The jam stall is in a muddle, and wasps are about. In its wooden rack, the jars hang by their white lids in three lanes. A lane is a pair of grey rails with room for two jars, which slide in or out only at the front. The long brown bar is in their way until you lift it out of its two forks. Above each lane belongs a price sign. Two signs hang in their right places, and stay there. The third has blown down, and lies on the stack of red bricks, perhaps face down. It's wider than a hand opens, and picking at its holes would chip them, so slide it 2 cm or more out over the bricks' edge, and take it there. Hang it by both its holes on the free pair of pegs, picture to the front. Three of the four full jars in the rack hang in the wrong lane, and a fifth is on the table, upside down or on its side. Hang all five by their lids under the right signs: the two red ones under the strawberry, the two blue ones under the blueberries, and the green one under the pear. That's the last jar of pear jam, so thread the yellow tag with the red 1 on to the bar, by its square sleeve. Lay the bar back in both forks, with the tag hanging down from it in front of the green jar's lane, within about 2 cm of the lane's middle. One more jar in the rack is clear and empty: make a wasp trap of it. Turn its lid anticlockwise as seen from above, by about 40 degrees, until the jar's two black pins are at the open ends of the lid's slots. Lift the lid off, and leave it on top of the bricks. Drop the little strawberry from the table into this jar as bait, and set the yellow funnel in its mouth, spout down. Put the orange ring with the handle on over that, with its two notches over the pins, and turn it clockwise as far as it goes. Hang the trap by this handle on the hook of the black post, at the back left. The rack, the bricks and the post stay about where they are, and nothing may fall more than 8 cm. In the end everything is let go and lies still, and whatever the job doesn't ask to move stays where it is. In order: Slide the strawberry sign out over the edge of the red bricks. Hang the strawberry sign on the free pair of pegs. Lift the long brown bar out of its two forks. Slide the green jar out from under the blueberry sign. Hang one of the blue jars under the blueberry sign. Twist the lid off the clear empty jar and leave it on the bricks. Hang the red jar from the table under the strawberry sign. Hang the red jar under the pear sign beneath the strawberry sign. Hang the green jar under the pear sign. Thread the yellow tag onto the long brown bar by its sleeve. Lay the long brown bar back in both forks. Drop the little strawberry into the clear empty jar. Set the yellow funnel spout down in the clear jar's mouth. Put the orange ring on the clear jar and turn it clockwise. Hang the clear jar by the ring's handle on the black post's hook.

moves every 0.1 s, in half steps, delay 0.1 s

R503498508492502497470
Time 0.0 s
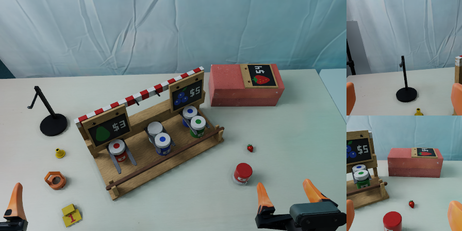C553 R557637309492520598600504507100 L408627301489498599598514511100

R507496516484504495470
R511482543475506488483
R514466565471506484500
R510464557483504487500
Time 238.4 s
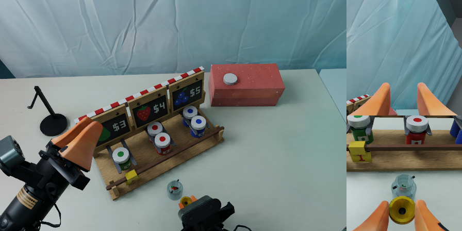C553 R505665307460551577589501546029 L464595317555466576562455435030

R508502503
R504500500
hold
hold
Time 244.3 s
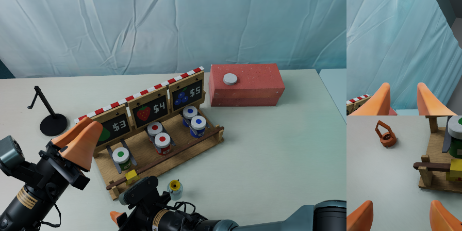C553 R464663302429559538565534568061 L464595317555466576562455435030

R416500503491478485500
R446502503493486488500
R449508513499492486500
R442512522503496482500
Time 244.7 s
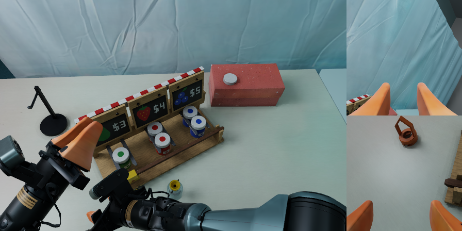C553 R452663302429565527559534573061 L464595317555466576562455435030

R428514531503498478500
R449510521503498484500
R451522511505498482500
R443536506507500478500
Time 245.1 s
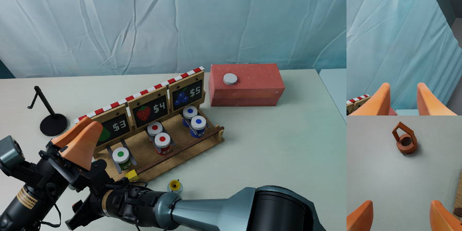C553 R442665308435571528562528573061 L464595317555466576562455435030

R431544508508504476500
R454530503505502482500
R459530515513512485500
R456532529521520485500
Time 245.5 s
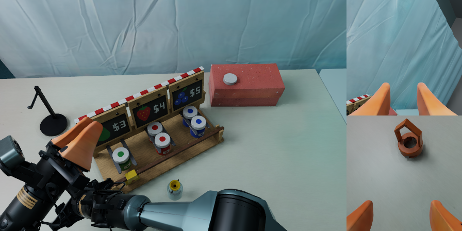C553 R432672309444577531566519573061 L464595317555466576562455435030

R464526530519520489500
R466518532524522494500
R464512530526524498500
R472504528524522502500
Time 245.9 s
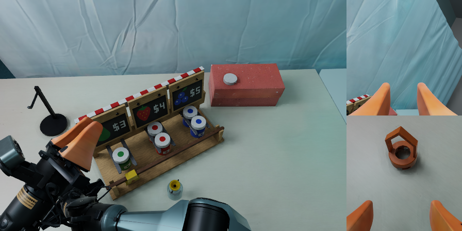C553 R424677315453574548576506565061 L464595317555466576562455435030

R474498524524520506500
R477494521524520508500
R477490521524518508500
R485490513520514505500
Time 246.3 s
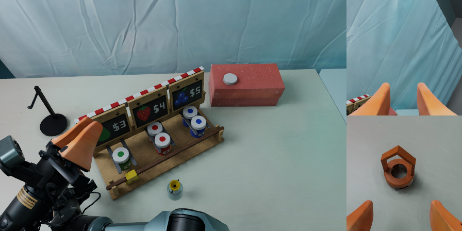C553 R420678318456567559581502559061 L464595317555466576562455435030

R487488509518512507500
R487486509515512509500
R485484509517512509500
R486484507517510509500
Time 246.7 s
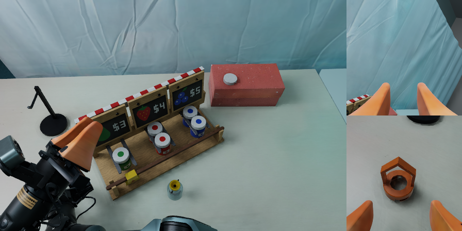C553 R418677319457560568585500553061 L464595317555466576562455435030

R490486505514508507500
R492486503512506507500
R492484503512506507500
R496486502510506505500
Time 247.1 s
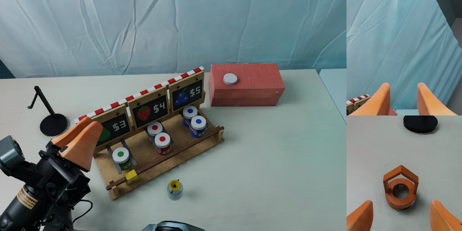C553 R416677320458554573587501550061 L464595317555466576562455435030

R498488500508504503500
R500490500
R500490500
R500490500
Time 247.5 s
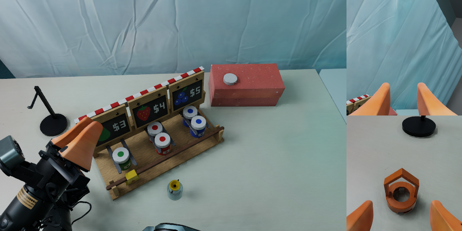C553 R415676321458552574587501549061 L464595317555466576562455435030

R500490500
R500492500
R500494500
R500496500
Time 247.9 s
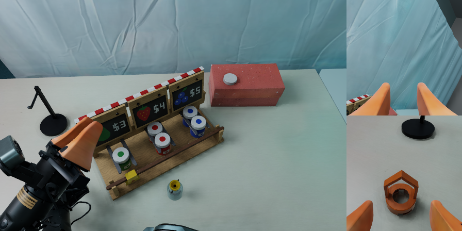C553 R415676321459551575588500548061 L464595317555466576562455435030

hold
hold
R491508513
R482516525
R486518527
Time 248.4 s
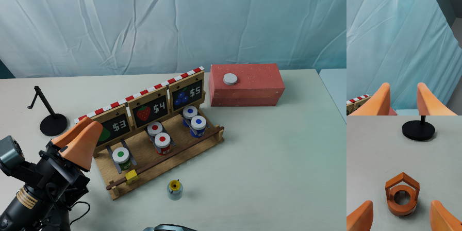C553 R414675321458550576588501548061 L464595317555466576562455435030

R490524529
R492524528
R490522525
R491520521
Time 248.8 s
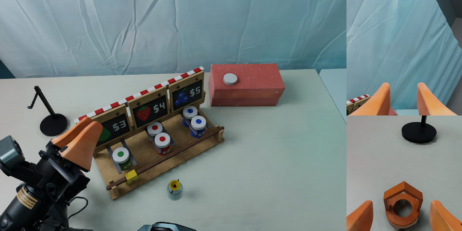C553 R412678325459549577588501547061 L464595317555466576562455435030

R491520519
R491518517
R493518516
R493518516
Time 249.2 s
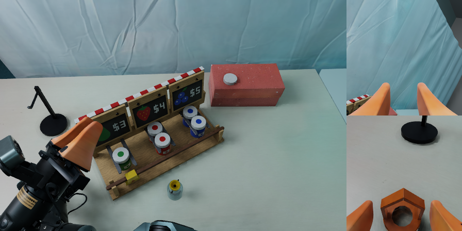C553 R411679328459549577588500547061 L464595317555466576562455435030

R495514514
R497512510
R498510504
R498508502
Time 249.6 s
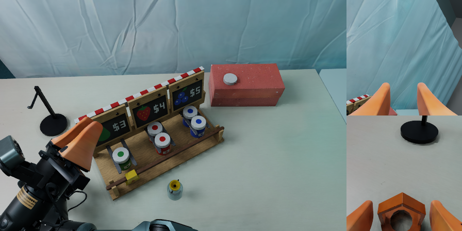C553 R410680330459550577588500547061 L464595317555466576562455435030

R498508502
R498508502
R500508502
R500504502
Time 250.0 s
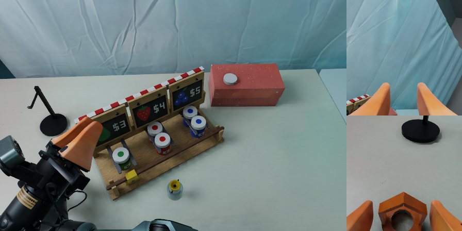C553 R410681330459550576588500548061 L464595317555466576562455435030

hold
hold
hold
hold
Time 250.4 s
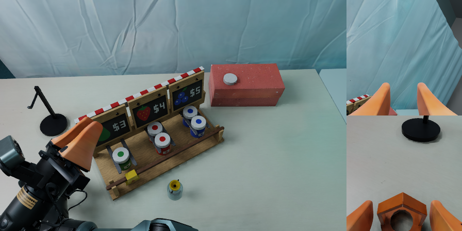C553 R410681330458551576588500548061 L464595317555466576562455435030

R500500500500500500460
R500500500500500500460
R500500500500500500460
R500500500500500500460
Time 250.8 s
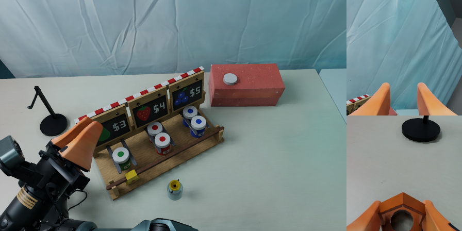C553 R410681330458551576588500548043 L464595317555466576562455435030

R500500500500500500460
R500500500500500500460
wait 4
R502476500
R502450500
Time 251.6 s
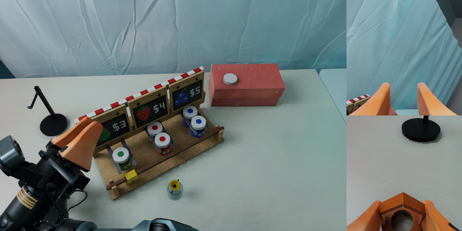C553 R410681330458551576588500548043 L464595317555466576562455435030

R524432498500496498490
R546420497500490498490
R560422496500486498490
R568430502500486498490
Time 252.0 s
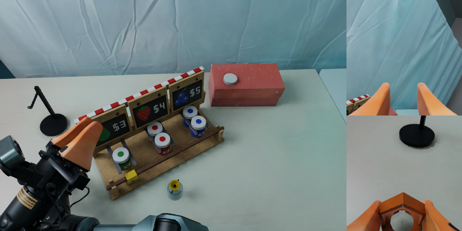C553 R414673329458553574586498551043 L464595317555466576562455435030

R572440505500486498490
R578446505498488498490
R556460504498492500490
R554460507496494500490
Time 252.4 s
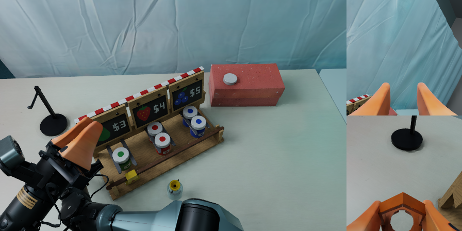C553 R426665330453555569582497558043 L464595317555466576562455435030

R559456512494494500490
R571452517492492497490
R555460514494496500490
R555460516492498497490
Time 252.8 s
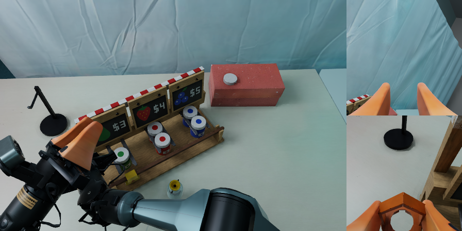C553 R435659332452558566580498560043 L464595317555466576562455435030

R559458516490498497490
R569450520488498495490
R553460515490500497490
R551456513490502497490
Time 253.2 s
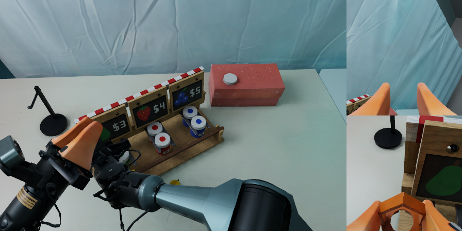C553 R445652336453562562580500560043 L464595317555466576562455435030

R553452511488502495490
R561442516486502493490
R547456511490502495490
R544448507492504494490 L490510493498498502536
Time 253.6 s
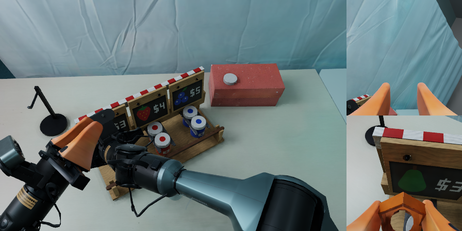C553 R453646339456568558581502559043 L464595317555466576562455435030

R540434503492504494490 L481520489496496506536
R548418505493504492490 L473530486492494507522
R538434502494502496490 L479528491493494510500
R530444498496502494490 L483550491489492517500
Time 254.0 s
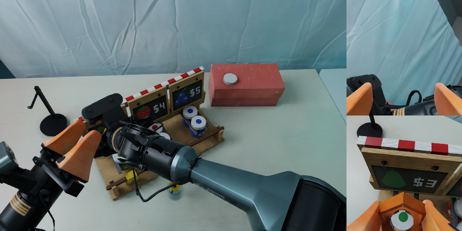C553 R461636340460573556582501557043 L461597314555468578563455437065

R525450492496502494490 L485570485488490525500
R523450491498502494490 L487578483486490527500
R516460493 L501584486486492531500
R510474497 L515586489488492533500
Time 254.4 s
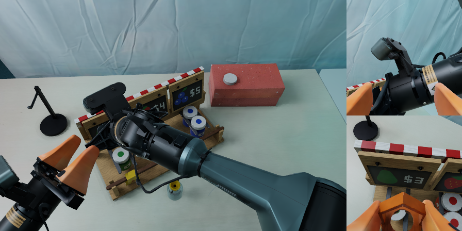C553 R463631340464575555582499556043 L459606312554478581571459442065

R504484498 L523584491490494533500
R502486498 L528582496492494532500
R502486498 L534584500492496532500
R502486498 L540584499492496532500
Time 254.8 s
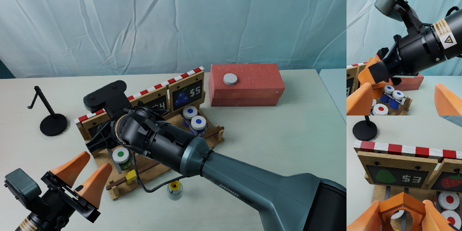C553 R464630339464576555583498556043 L463618310555492583578468446065

R502486498 L544582501492496530500
R500490498 L546580501492496528500
R500496500 L546576503494496526500
L550570505495498522500
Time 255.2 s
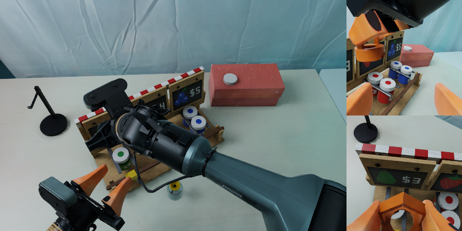C553 R464628339464575555583499556043 L470634310554507584583480448065

L552570505495498520500
L552570505493498520500
L552572505493496518500
L550572507491496515500
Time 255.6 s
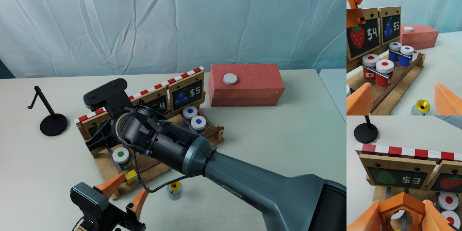C553 R464628339464575555583499556043 L478646311552517584585490449065

L550572507491496515500
L550574507491496513500
L548578507489496513500
L546582507489496513500
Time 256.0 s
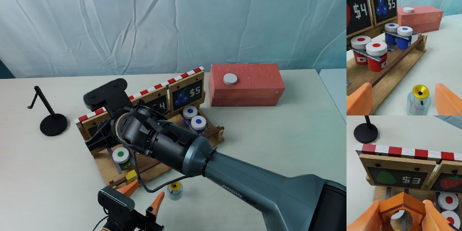C553 R464628339464575555583499556043 L486658312549525584587496451065

L542580507487494511500
L536574504487496509500
L530564502488496507500
L524552502490496505500
